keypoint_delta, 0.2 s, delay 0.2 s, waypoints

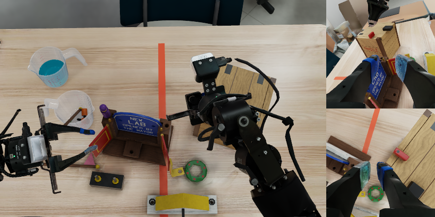R 72 648 327, -20 79 58, 95 2 30, 8. L -133 623 226, 97 8 25, 21 32 -92, 22. Camera 865, 0 90 43, 100 0 0

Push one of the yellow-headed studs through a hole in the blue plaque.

R471506455457494481481495507 L500500500502499493500497502
